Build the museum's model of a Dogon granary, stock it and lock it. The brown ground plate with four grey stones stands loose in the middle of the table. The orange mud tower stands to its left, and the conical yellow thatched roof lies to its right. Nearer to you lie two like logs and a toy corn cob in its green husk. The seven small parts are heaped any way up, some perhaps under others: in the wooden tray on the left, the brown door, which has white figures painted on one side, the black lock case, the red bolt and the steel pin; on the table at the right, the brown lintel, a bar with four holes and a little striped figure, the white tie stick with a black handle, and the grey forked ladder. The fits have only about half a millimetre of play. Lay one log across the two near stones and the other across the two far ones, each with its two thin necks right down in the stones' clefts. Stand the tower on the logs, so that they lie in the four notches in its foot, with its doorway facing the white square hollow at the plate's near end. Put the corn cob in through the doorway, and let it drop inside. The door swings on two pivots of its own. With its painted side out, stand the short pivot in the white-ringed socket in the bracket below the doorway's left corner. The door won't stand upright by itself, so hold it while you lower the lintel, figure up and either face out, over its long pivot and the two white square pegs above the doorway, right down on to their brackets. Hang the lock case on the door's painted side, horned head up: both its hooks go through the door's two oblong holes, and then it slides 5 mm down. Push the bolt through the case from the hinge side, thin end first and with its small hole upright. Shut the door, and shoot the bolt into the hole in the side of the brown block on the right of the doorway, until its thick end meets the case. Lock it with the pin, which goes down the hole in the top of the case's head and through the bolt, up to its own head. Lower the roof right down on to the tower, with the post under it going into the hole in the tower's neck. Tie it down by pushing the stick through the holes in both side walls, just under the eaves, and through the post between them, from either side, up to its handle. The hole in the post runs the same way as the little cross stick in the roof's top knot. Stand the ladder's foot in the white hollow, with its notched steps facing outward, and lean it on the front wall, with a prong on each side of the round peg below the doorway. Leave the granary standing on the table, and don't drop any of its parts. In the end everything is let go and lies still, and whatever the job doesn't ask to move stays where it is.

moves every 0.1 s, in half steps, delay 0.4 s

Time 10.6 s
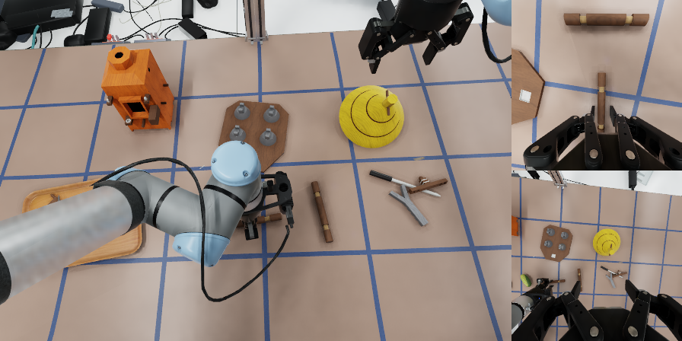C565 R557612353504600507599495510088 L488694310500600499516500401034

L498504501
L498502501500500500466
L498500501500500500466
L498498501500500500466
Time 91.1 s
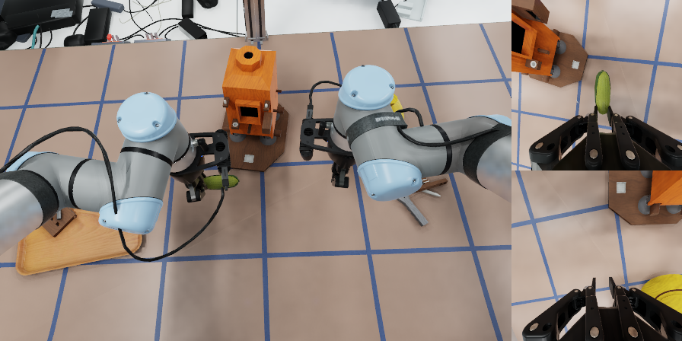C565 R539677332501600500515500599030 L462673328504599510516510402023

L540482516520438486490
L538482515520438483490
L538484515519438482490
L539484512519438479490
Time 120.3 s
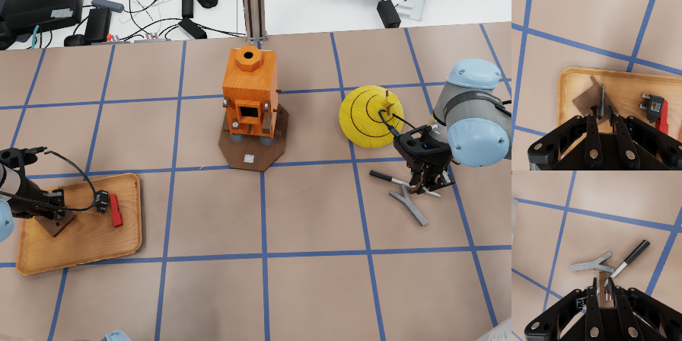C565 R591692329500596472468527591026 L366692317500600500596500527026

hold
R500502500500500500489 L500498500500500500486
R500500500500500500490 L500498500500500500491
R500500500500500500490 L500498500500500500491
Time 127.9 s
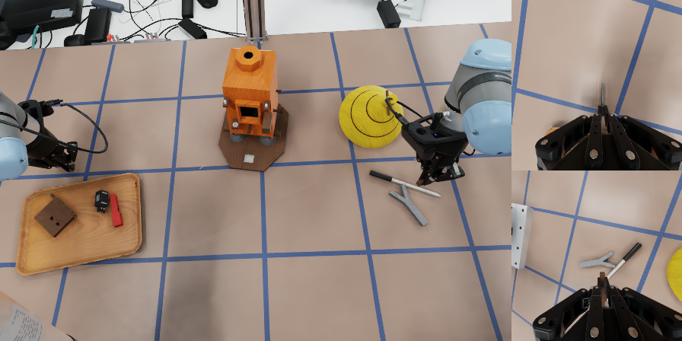C565 R591681328500596472469527591010 L365694351500600500596500527009

L503512497
L503510497
L503508497
L503506497
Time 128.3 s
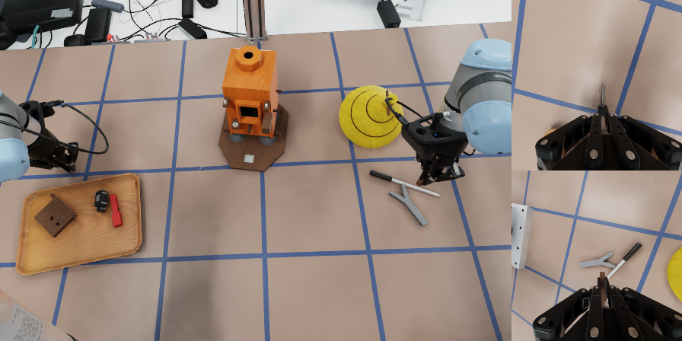C565 R591681328500596472469527591010 L365695351500600500596500527009

L503506497
L503504497
L502504499
hold
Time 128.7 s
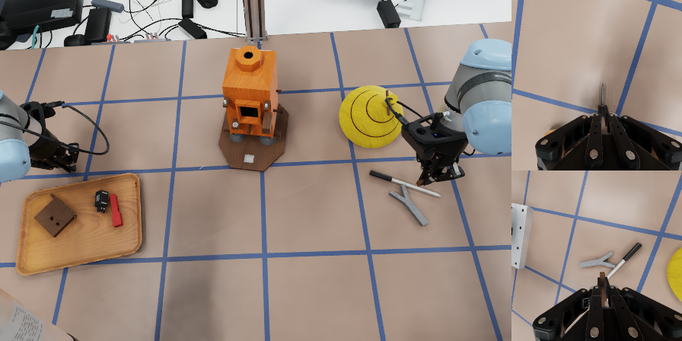C565 R591681328500596472469527591010 L365696351500600500596500527009

hold
L500500500500500500516
L500498500500500500516
L500498500500500500516
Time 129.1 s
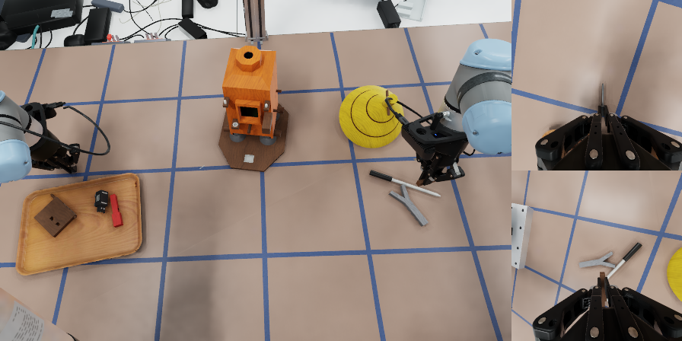C565 R591681328500596472469527591010 L365697350500600500596500527009

L500498500500500500516
L500498500500500500509
hold
hold
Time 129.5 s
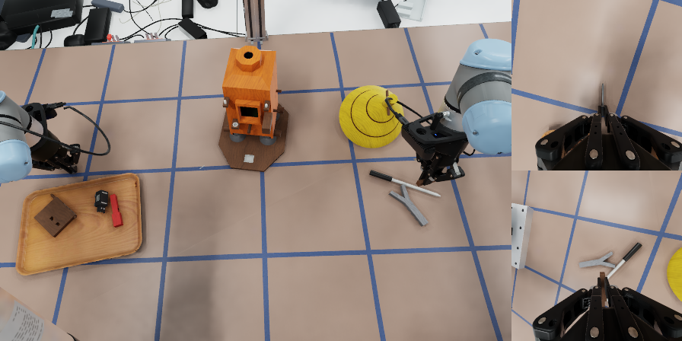C565 R591681328500596472469527591010 L365697350500600499596500527012

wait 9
R506504510506500501490 L498490501
R514506520511500501490 L500480500
R519510529517500502490 L500470500
R523514533520500502490 L500464500
R524514535520500502490 L500462500
R524514535521500500490 L500460500
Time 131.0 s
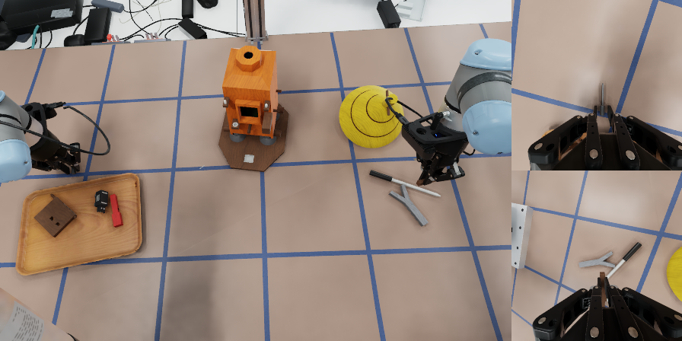C565 R592681329500596473469526591010 L365696350500600500596500527025

R524516538521500500490 L500460500
R524516538521500500490 L500458500
R525516539521500500490 L500458500
R525516536520500499490 L499460498
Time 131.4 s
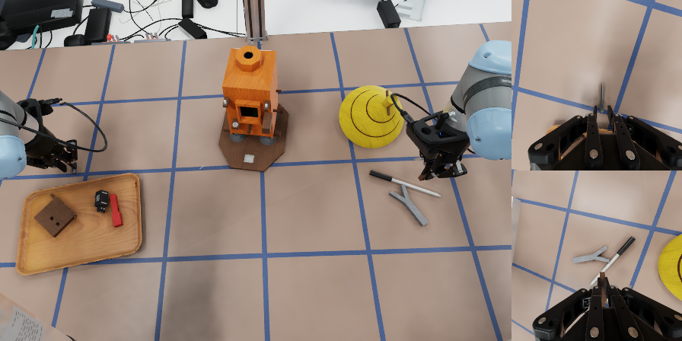C565 R594682333499598480469519593010 L365692350500600500596500527025

R519514526516500500490 L499470498
R514520520510500499490 L500480497
R510524515508500501490 L499488498
R507530512506500501490 L500494500
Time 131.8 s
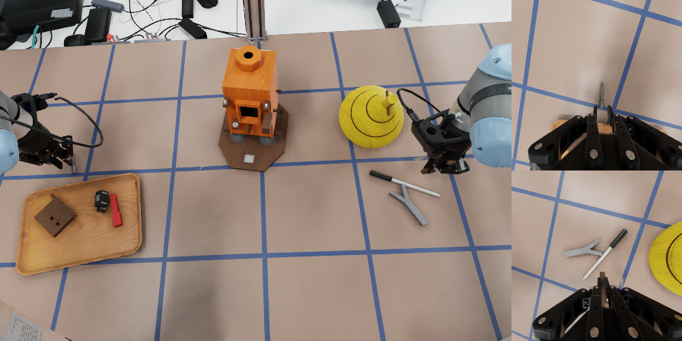C565 R597683338499599489469510595010 L365687350500600500596500527025

R506532510506500501490
R506530508
R505530506504498499490
R505526506
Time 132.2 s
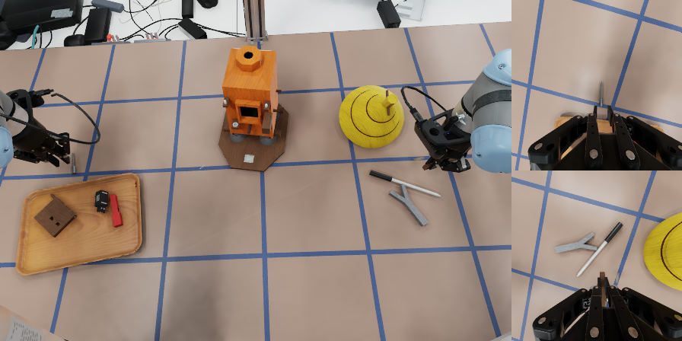C565 R600685341499600495469505595010 L365685350500600500596500527025

R504526505
R504522505503500500490
R503522503
R503520503
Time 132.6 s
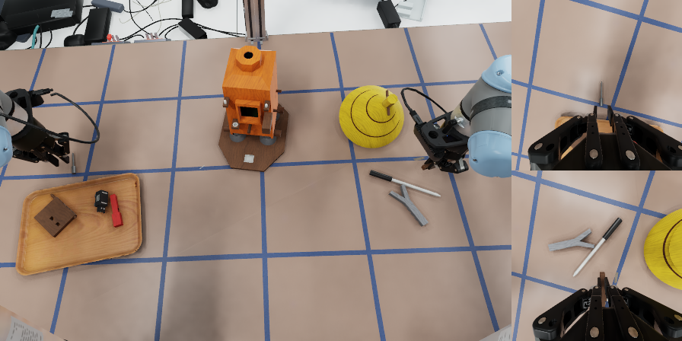C565 R600688342500600497469502595010 L365684350500600499596500527025

R501518502503500500490
R501516502
R500514500
R499514498
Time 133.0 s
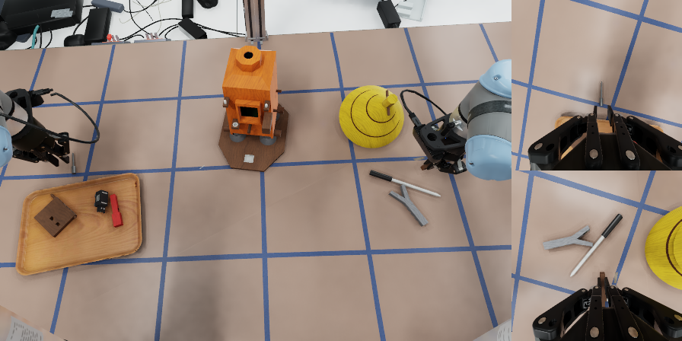C565 R601690343500600499469501595010 L365684350500600499596500527025

R500514497
R499514496
R499514496
R497514497
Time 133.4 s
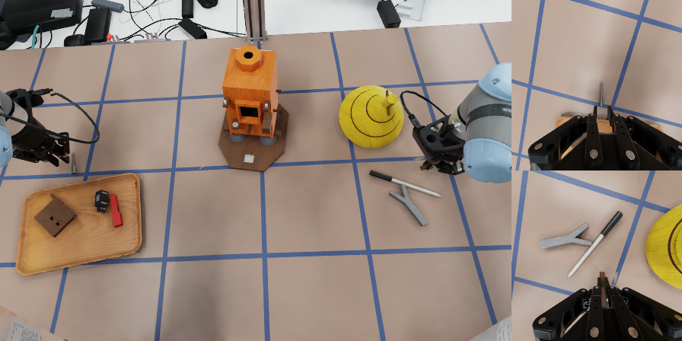C565 R601692344500600500469500595010 L365684350500600499596500527025

R497514497
R499514498
R497512497
R497512497
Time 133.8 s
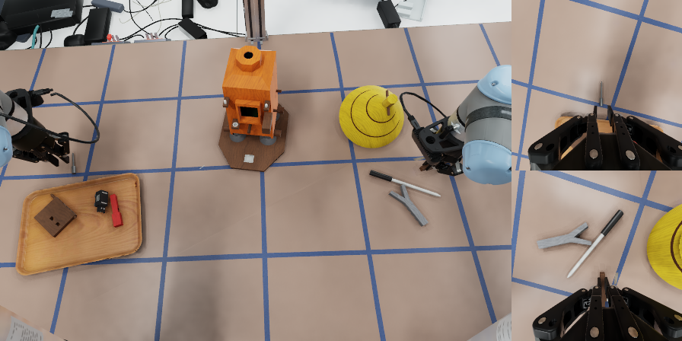C565 R601693344500600500469500595010 L365684350500600500596500527025

R497512497
R497512497
R497512497
R497510497
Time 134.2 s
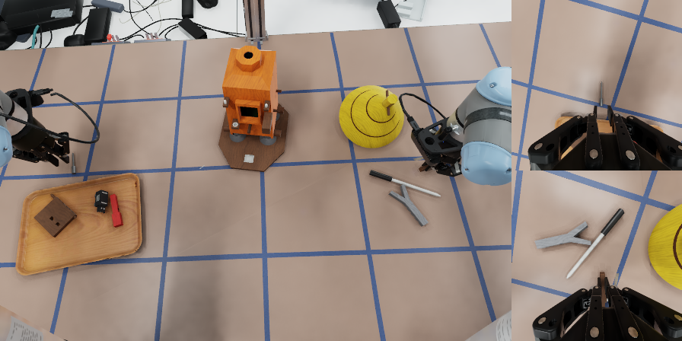C565 R601694344500600500469500595010 L365684350500600500596500527025

R497508497
R497506497
R497506497
R497504497
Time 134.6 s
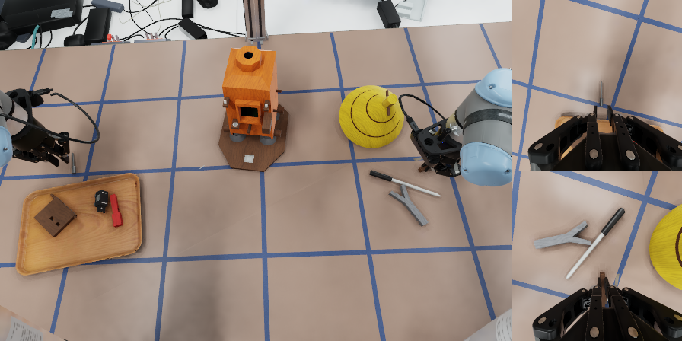C565 R601695344500600500469500595010 L365684350500600500596500527025

R499504498
hold
R499502498498500501516
R499500498500500500516
R500500500500500500516
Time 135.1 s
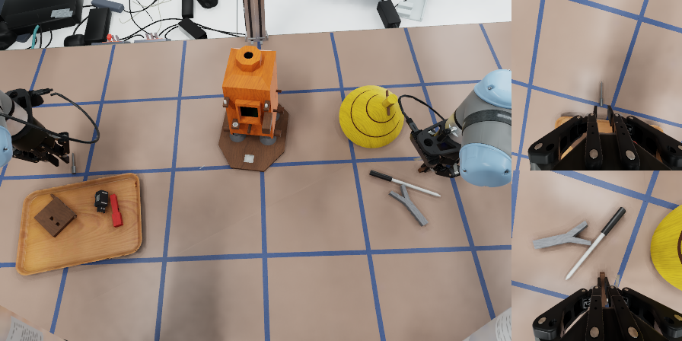C565 R601695344500600500469500595010 L365684350500600500596500527025

R500498500500500500516
R501498502500500500506
hold
hold
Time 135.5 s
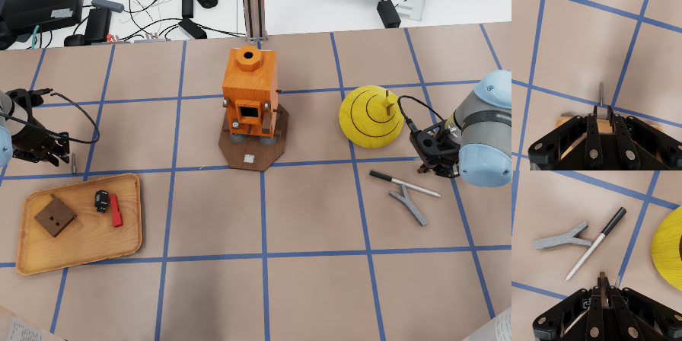C565 R601696343500600500469500595015 L365684350500600500596500527025

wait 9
R500490497 L500500487499494498540
R500480497 L498500476497488497540
R500470497 L498500463497482497540
R499462498 L497496459496478495540
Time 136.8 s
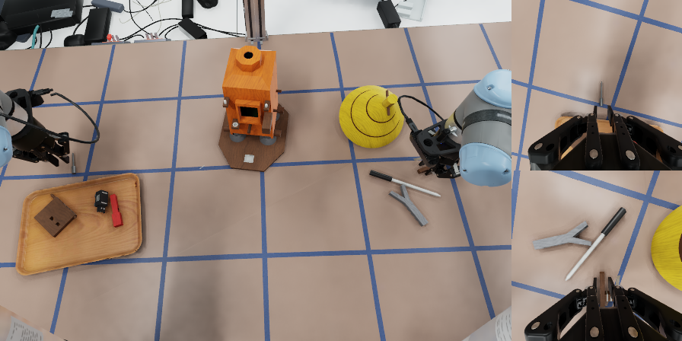C565 R601696343500600500469500595026 L365684350500600500596500527025

R500460500 L497496456496478495540
R500458500 L496496454495476497535
R500458500 L497496453495476497523
R500458500 L496496451495476497523
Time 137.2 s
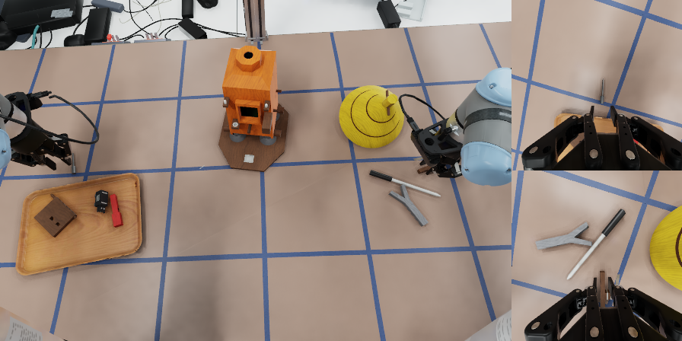C565 R601694343500600500469500595026 L365685348501600498595499531045

R500456500 L496496451495476497515
R500458500 L496496454495476497500
R500468500 L496496454495476497500
R500480500 L496496454495476497500
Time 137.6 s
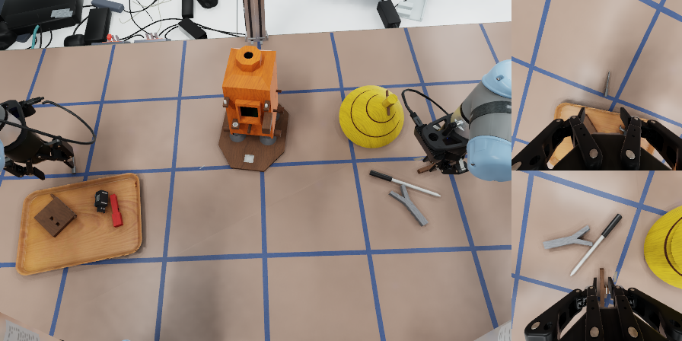C565 R601689343500600500469500595026 L365685342503600496592499540079

R500488500 L496496454493476495500
R501494502 L497496453493474495500
L497496459495476497500
L497496459495476497500
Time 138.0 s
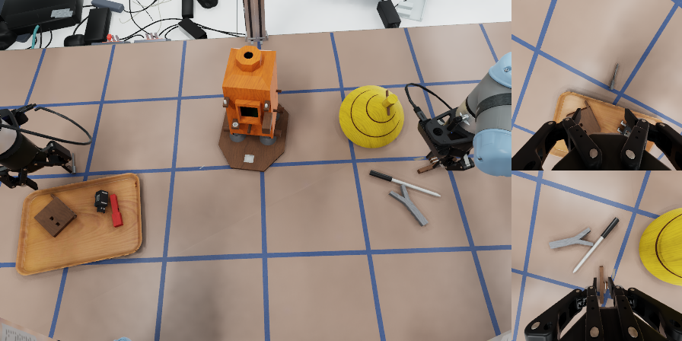C565 R601684343500600500469500595026 L364685336505600494587498549088

L498496460495478497500
L496496461495480497500
L498496463496480498500
L497496466497482497500
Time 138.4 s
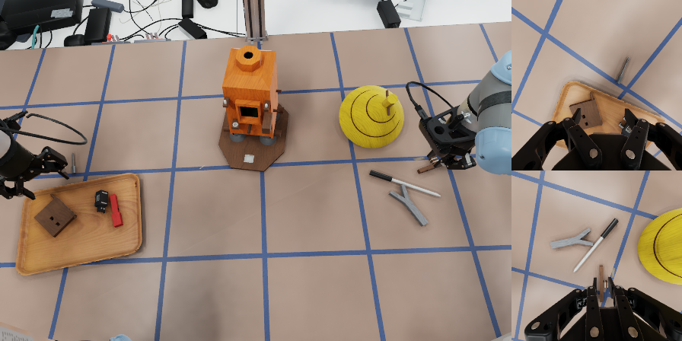C565 R601683343500600500469500595026 L364685331508599492582498557088

L497496469497482497500
L497496474497486497500
L496496477497486497500
L498496478497488500500
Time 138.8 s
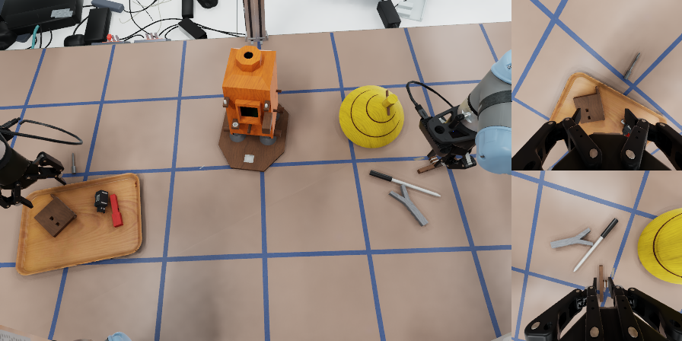C565 R601683343500600500469500595026 L364684326510599490576499564088

L497496481497488500500
L499496483497490500500
L499498483497490500500
L498498486499492498500
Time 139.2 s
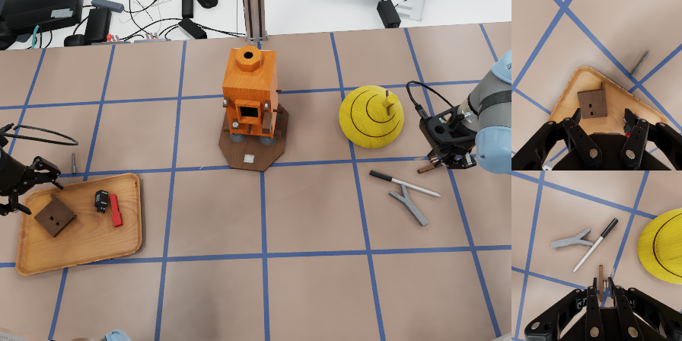C565 R601683343500600500469500595026 L363684323512599490572499569088

L498498486499492498500
L498498488499492498500
L499496490500494500500
L498496491500494500500
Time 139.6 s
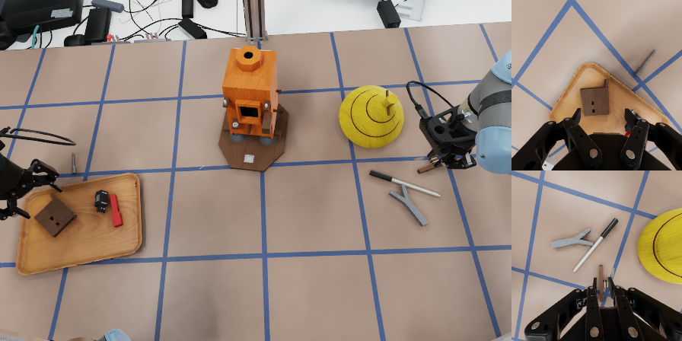C565 R601683343500600500469500595026 L363684320513599489569499572088

L498496491
L499496493500494500500
L499496493
L499498493499494498500
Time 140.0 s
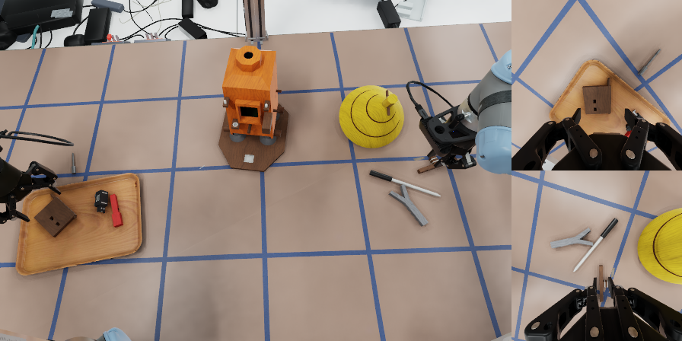C565 R601683343500600500469500595026 L363684319514598488567500574088

L499498493
L499498493499494498500
L499498493
L499496493
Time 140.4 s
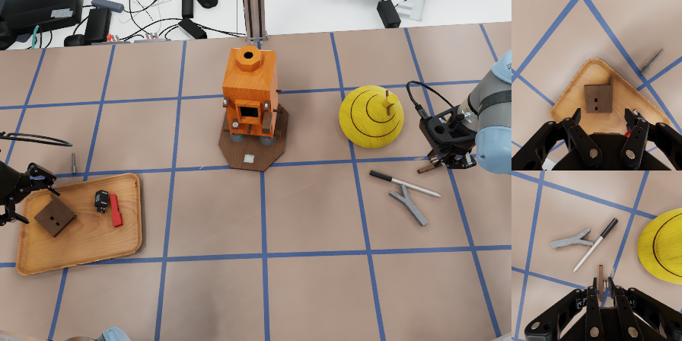C565 R601683343500600500469500595026 L363684318514598488565500576088

L499496493498496501500
L498496494
L499496496
hold
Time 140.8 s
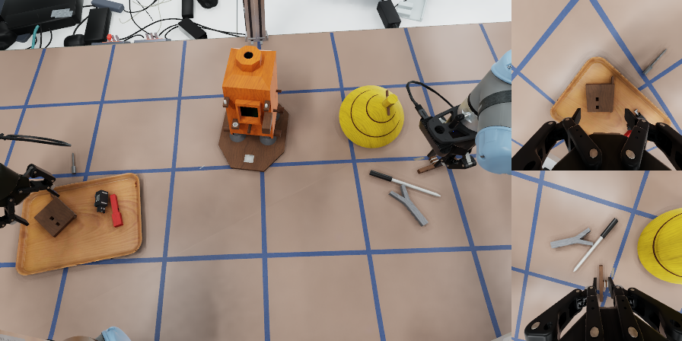C565 R601683343500600500469500595026 L363684317515598488564500577088

hold
hold
hold
hold
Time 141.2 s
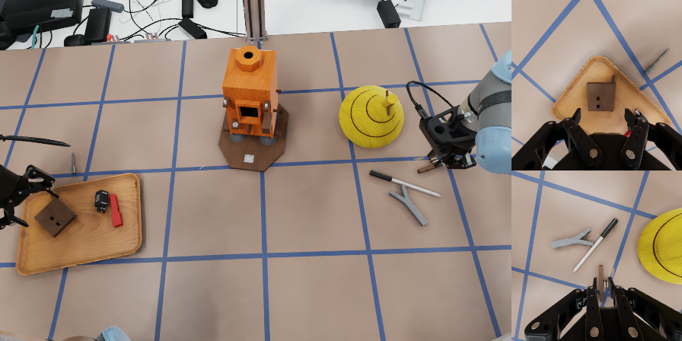C565 R601683343500600500469500595026 L363684316515598488563500578088

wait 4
L502514499
L503526497503498500500
L505536496
L506546495504498502500
L507544496
L507546496
L509548495
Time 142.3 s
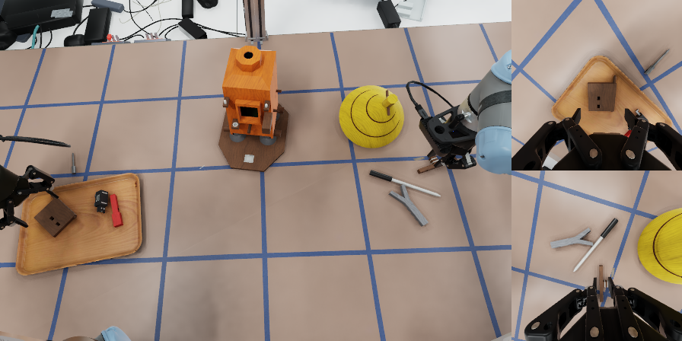C565 R601683343500600500469500595026 L363685316514598488562501578088

L509548495
L507542496
L507538496
L506536498
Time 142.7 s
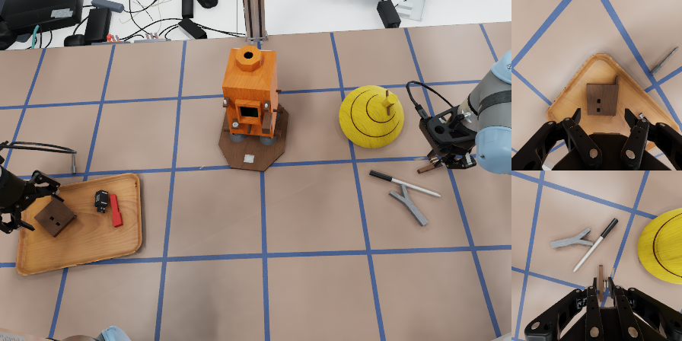C565 R601683343500600500469500595026 L363690315513599490562500579088

L506528498
L503520497
L503512497
L502508499
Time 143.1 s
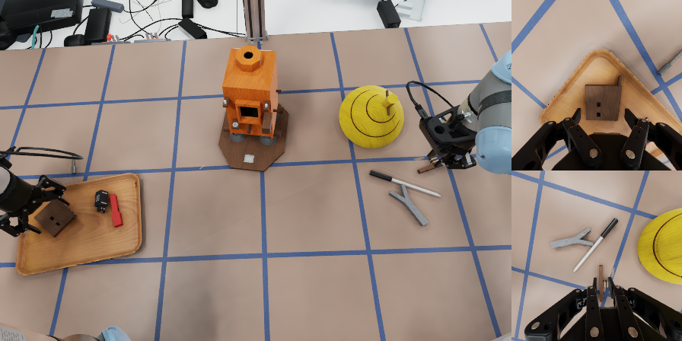C565 R601683343500600500469500595026 L364695315513599490562500579088

L502506499500500500460
L501504502500500500460
L501504502500500500460
hold
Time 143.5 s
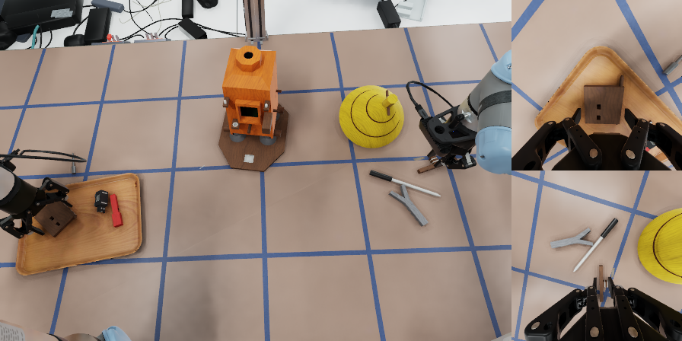C565 R601683343500600500469500595026 L365697314513599490562500579088

L501500502500500500460
L500500500500500500460
L502500499500500500460
L502500499500500500460
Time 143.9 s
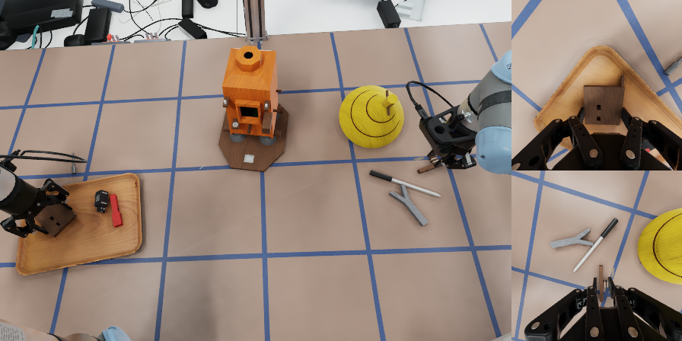C565 R601683343500600500469500595026 L365697314513599490562500579074

hold
hold
hold
hold
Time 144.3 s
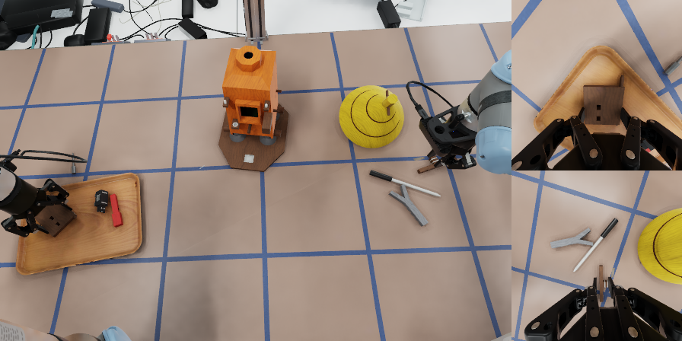C565 R601683343500600500469500595026 L365698314513599490562500579072

L502476499
L502450499
L502426499
L497406503
L497422503
L497442503
L498464501
L498480501
L498488501
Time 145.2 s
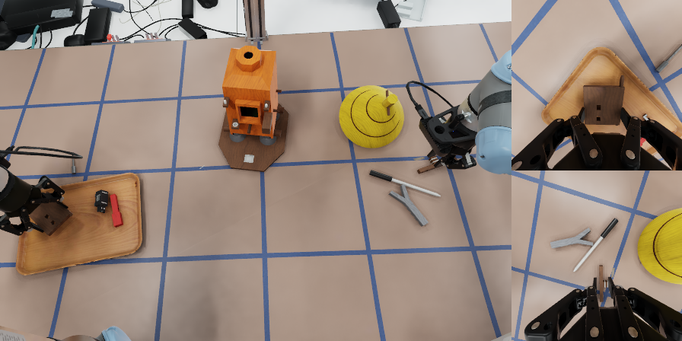C565 R601683343500600500469500595026 L365691314513599490562500579072

L497492503
L497494503
L498496501
hold
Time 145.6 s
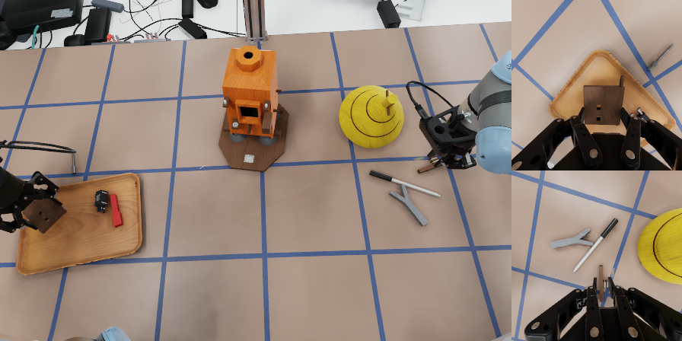C565 R601683343500600500469500595026 L365686314513599490562500579072

hold
hold
hold
hold
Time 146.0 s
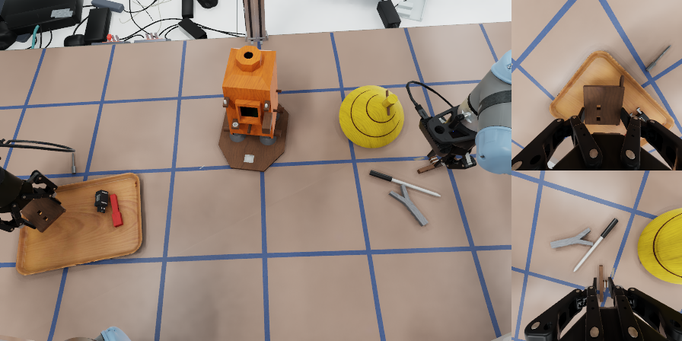C565 R601683343500600500469500595026 L365685314513599490562500579072

R493492495502500499510 L511498501500496500490
R487482490503498500510 L520496502499492498490
R480474485504498499510 L531492503499490498490
R476466484504498499510 L538490502499486498490
R475462482 L542488504499486498490
R473462481506498501500 L542488504499484498490
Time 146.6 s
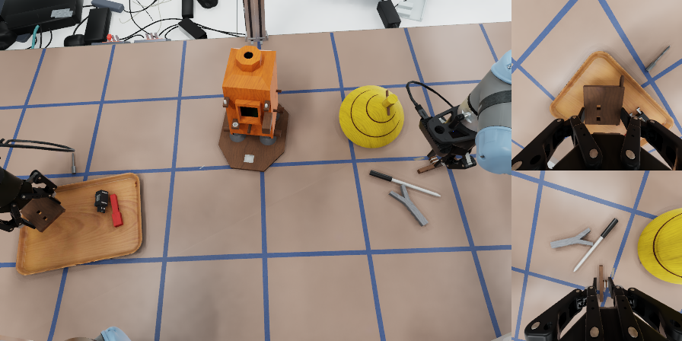C565 R601683343500600500469500595026 L365685314513599490561500579072

R473460481 L544488502500484497490
R473462481 L544488502500484497490
R472462479506498501500 L544488502499484496490
R471462478506498501500 L544488502497484497490
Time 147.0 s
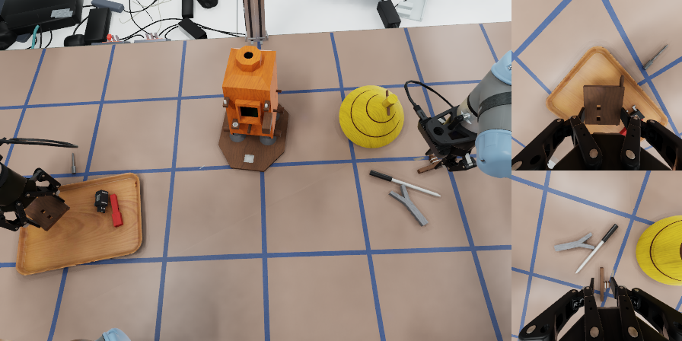C565 R599680341500600501468499595036 L369684315514599490557500582072

R471464478507498499500 L544488502497484497490
R472464476507498499500 L544488502497484497490
R471464475506498498500 L544488502497484497490
R471464475504498499500 L544488502497484497490
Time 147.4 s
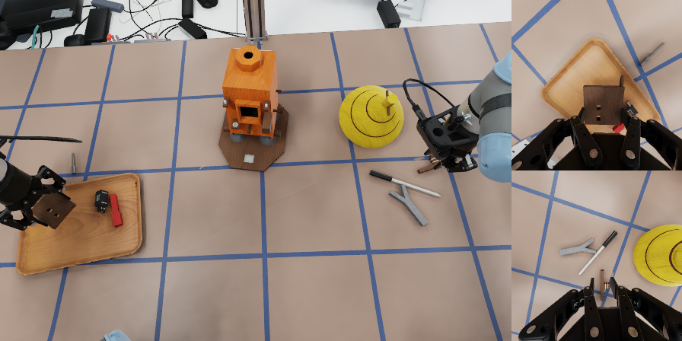C565 R596675339500600503467497594036 L373682315516598492552499586072

R471464475504498499500 L543488501497484497490
R472466476506498501500 L543490501497484497490
R471466475506498501500 L543490501497484497490
R471468475506498501500 L543490501497484497490
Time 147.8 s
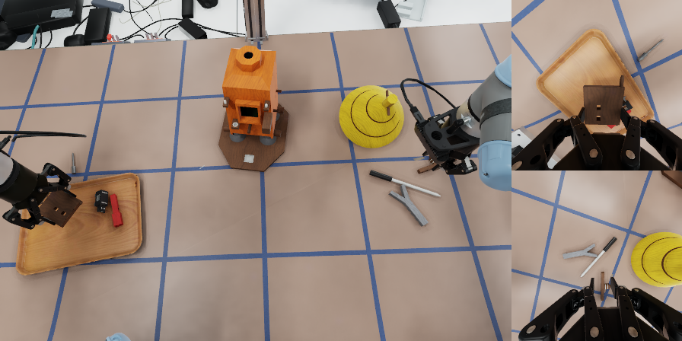C565 R592671336500600506466494594036 L378681316517598492546499589072

R468468474507498499500 L543488501497484497490
R470468473507498499500 L543488501497484497490
R470470473507498499500 L543488501497484497490
R470470473507498499500 L541488502497484497490
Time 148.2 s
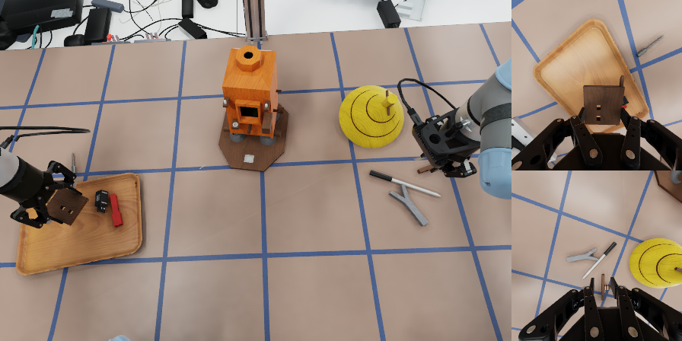C565 R589667334500600508466493594036 L383679316519598492540500592072

R468470472506498501500 L541490502497484497490
R468470472506496501500 L541490502497484497490
R468470472506496501500 L543490501497484497490
R468472472508496501500 L541490499497484497490
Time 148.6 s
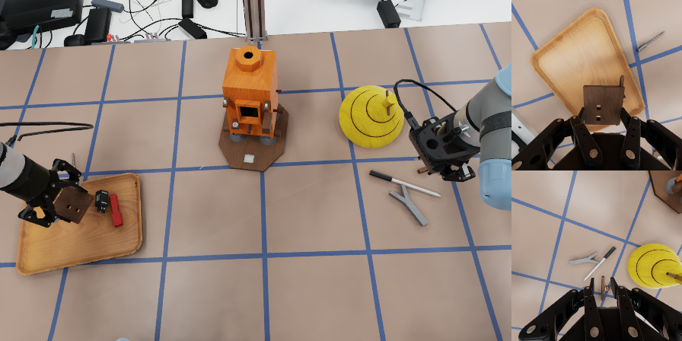C565 R586663331501599511465490593036 L388678316521598493533500594072

R467472473508496501500 L541488499497484497490
R466474471508498501500 L541488499497484497490
R466474471508498501500 L540488501497484497490
R466474471508498501500 L540488501496484495490
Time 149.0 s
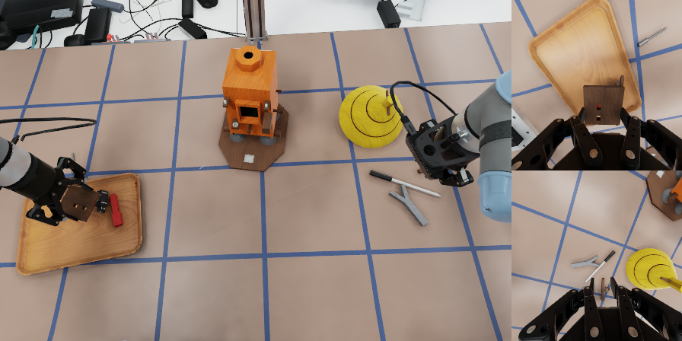C565 R582660327500599513464488592036 L392676317522597493527501596072

R467474470508496501500 L540490501496484495490
R467474470508496501500 L540490501495484497490
R467476470508496501500 L541490502495484497490
R466478471508496501500 L541488502495484497490
